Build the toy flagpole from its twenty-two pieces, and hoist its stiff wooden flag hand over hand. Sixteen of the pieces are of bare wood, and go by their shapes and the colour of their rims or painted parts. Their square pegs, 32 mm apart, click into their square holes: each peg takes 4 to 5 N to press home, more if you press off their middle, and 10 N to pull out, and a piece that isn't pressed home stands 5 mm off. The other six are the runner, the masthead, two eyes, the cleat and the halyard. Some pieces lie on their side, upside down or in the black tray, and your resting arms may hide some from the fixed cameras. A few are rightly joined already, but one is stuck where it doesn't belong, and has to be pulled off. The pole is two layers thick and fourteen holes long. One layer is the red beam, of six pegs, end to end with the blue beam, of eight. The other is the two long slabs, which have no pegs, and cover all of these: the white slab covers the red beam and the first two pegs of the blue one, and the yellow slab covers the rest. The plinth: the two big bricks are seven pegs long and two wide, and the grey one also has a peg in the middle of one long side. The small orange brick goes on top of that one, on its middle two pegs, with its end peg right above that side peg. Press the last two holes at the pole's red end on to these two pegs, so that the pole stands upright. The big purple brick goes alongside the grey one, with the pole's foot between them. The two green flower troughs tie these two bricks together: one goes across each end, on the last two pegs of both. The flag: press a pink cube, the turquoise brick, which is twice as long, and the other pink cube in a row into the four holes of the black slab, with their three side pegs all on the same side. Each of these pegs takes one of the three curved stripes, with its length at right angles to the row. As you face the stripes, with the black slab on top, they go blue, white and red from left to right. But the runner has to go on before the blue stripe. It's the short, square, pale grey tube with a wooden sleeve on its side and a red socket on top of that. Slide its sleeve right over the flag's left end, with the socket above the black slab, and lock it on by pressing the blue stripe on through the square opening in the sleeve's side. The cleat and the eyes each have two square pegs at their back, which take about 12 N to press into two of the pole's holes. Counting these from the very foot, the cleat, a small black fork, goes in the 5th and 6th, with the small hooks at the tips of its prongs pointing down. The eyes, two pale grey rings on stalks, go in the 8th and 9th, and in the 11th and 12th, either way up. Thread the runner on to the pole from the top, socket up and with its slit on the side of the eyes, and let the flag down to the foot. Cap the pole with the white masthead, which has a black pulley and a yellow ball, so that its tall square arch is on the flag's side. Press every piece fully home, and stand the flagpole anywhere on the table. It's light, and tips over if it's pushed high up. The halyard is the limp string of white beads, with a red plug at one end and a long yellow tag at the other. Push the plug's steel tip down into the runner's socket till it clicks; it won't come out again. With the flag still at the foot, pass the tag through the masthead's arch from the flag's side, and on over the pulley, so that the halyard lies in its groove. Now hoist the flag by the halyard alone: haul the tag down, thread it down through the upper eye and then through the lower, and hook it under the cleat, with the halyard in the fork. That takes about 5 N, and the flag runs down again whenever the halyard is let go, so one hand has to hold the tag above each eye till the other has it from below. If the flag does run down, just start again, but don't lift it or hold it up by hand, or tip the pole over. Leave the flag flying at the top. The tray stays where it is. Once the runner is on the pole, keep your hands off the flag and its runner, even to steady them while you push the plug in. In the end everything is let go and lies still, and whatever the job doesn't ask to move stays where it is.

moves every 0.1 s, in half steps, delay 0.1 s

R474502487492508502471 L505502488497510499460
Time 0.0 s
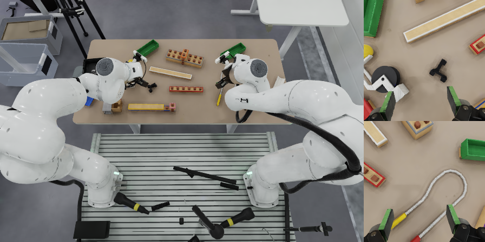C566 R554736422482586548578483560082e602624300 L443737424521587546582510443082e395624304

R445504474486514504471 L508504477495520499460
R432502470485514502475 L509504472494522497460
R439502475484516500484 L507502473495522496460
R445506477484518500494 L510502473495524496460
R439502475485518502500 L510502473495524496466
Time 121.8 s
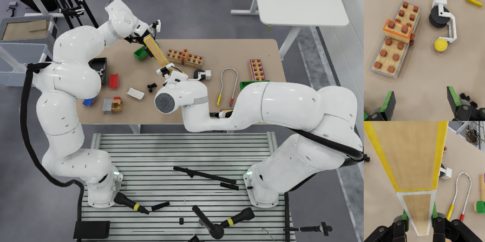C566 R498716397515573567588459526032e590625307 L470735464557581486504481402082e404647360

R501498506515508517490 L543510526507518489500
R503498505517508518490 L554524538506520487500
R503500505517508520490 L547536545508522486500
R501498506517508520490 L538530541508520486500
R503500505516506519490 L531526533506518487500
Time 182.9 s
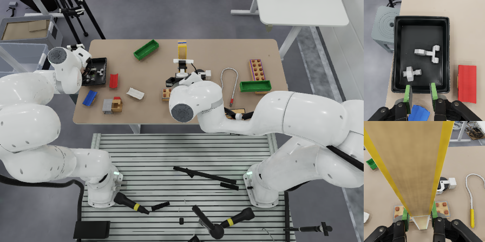C566 R499699400500558581600500500032e600625296 L372738432492589544598500518030e391624306

L486502504508496502500
L485502502506496503500
L487504501506496503500
L488502503505496501500
L490502503505498501500
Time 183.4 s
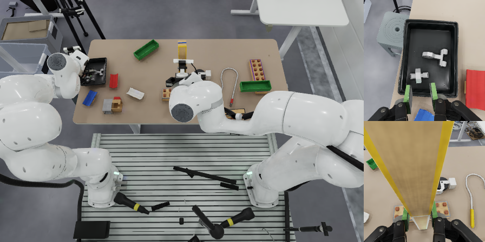C566 R499699400500558581600500500032e600625296 L368738433489586549598500522030e391624307

L496500500
hold
hold
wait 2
L497518511
L495532519
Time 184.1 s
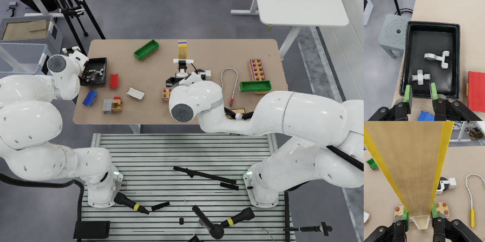C566 R499699400500558581600500500032e600625296 L367739433488586550597501523030e391624308

L493536525
L496526521
L495518512
L496518509
L497518511
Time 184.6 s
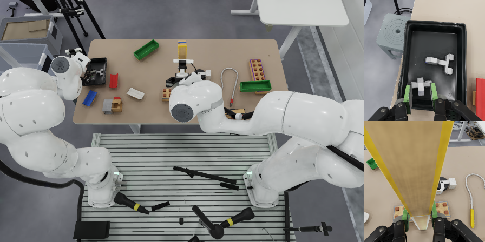C566 R499699400500558582600500500032e600625296 L366746437488586550597501523030e391625317

L501508509
L500508507
L497510506
L496516509
L499514510
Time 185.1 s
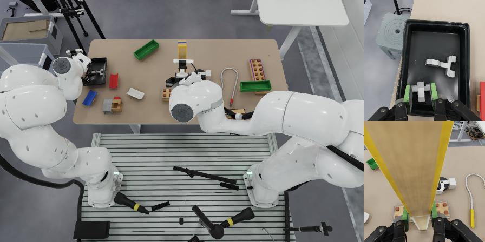C566 R499699400500558581600500500032e600625296 L365749438488586550597501523030e390626321

L501506506500500500470
L499500503500500500470
L498500501500500500472
L500500500500500500481
L500500500500500500490
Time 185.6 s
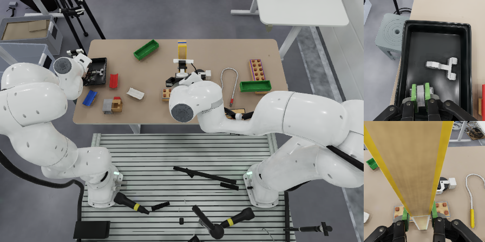C566 R499699400500558582600500500032e600625296 L365750440488586550597501523010e390626322

L500500500500500500490
L500500500500500500490
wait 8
L514462496495504499490
L529422495487508498490
L557426487478514494490
L565462485473516493490
L546500496480512493490
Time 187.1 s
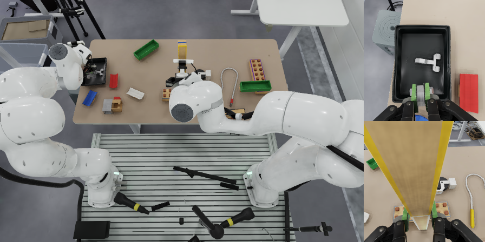C566 R499699400500558582600500500032e600625296 L373738437493591541599501515010e392624311

L547490501483512494490
L555482491477516492490
L553482492479514491490
L550480494482514492490
L554486489478518490490
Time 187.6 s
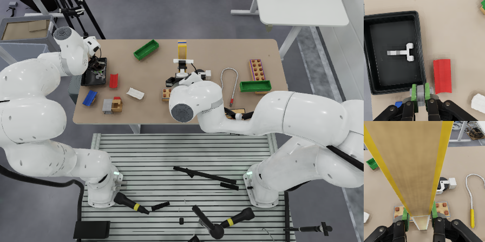C566 R499699400500558582600500500032e600625296 L387735436502597524600497503010e393624313

L554486494481514490490
L551482500482512489490
L555486491480516489490
L554484494482514489490
L552480498482514489490
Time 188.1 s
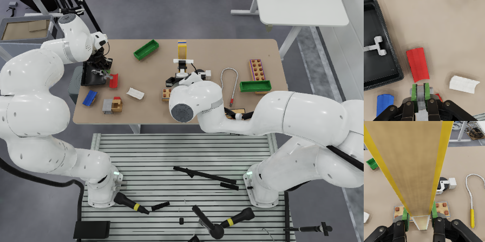C566 R499699400500558582600500500032e600625296 L401731433513599505599488490010e395625317

L555484491480518486490
L553484495482514489490
L552482498484512488490
L559482491479516484490
L551482496483514487490
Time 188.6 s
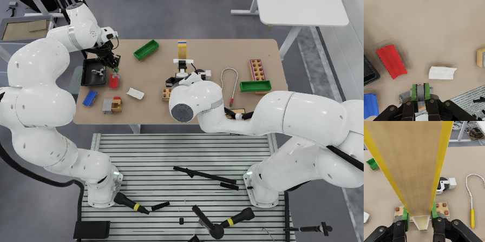C566 R499699400500558582600500500032e600625296 L414726431522597487595475480010e397627325

L551484500485514486490
L559482491482516481490
L549482492485512486490
L550482499486512487490
L561480490482514481490
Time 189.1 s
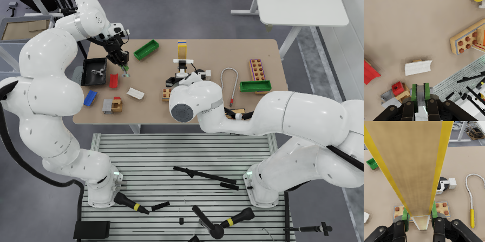C566 R499699400500558582600500500032e600625296 L428722429531590469588460473010e399630335

L553482495484512484490
L549484501486512485490
L558478492483514480490
L552480493485512483490
L550486499485512483490
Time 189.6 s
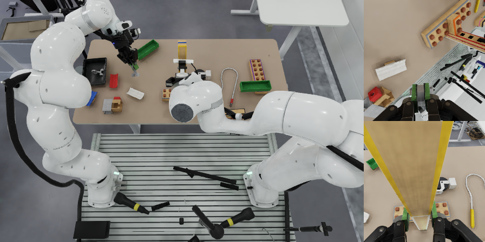C566 R499699400500558582600500500032e600625296 L442717426540578452577443470010e402635344

L558478492484512477490
L550480494485510483490
L550484499487510482490
L559476494484512477490
L551482496486508480490
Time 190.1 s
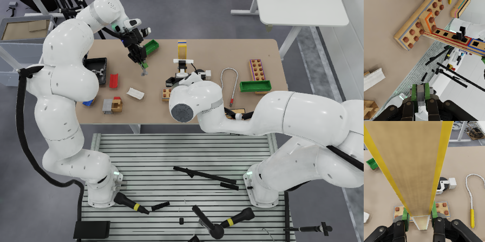C566 R499699400500558582600500500032e600625296 L456713424546564439562427471010e404641354

L549486497487508482490
L558476492486508476490
L550478494486508480490
L550486499486508480490
L557478495486508476490
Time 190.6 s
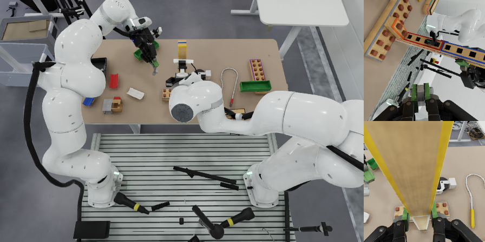C566 R499699400500558582600500500032e600625296 L469708422551546428546414477010e406649363

L553480495489506481490
L553484495488506479490
L558474492485506474490
L548484495486504480490
L547488498489504481490
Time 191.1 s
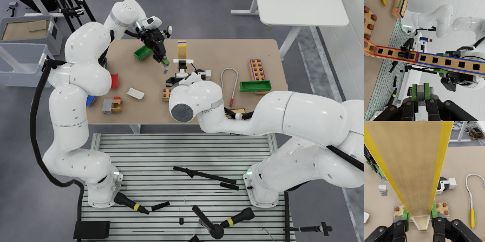C566 R499699400500558582600500500032e600625296 L483703420554526420526404486010e408658369

L545478494490504478490
L552480493488504479490
L531494498491502489490
L521492500495500491490
L521488500496500489490
